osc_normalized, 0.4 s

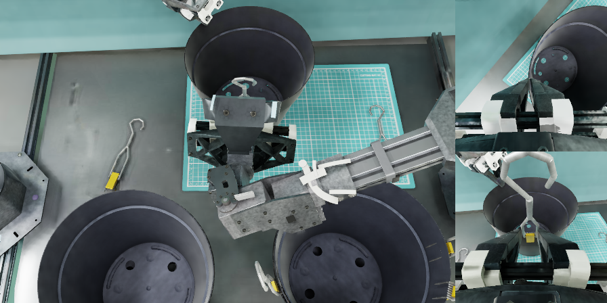R 78 -2 215, 94 -8 -33, -9 -100 0, 23. L 299 68 180, 12 -41 -90, -71 -67 21, 1. Camera -275 16 767, 45 1 -89, -1 -100 -2

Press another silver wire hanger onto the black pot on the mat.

[0.004, -0.004, -0.067, 0.000, 0.000, 0.000, 1.00, 0.002, 0.001, 0.004, 0.001, -0.002, -0.008, 1.00]
